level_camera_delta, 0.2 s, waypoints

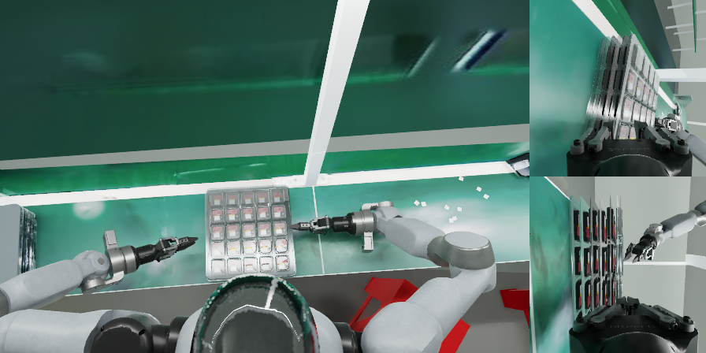R 76 1207 335, -100 0 -6, 0 -100 -1, 2. L -221 1183 288, 81 46 37, 42 -89 19, 29. Camera 1287, -1 92 39, 100 1 0

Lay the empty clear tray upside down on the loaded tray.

R501501501500500500498 L505509505499501500499
